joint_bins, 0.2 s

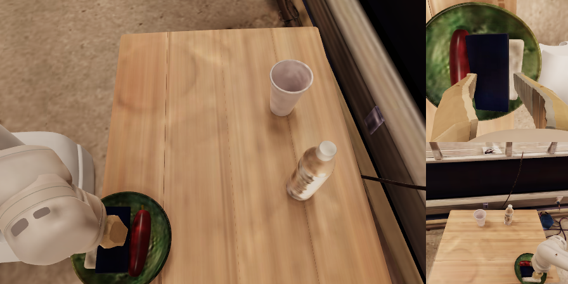R joints -47 39 67 105 -35 62 -56, 338 -236 88, -10 0 -99, -99 7 10, 76. Camera 540 -360 680, 3 46 -89, 100 -8 -1

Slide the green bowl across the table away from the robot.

112 117 130 131 135 124 147 93
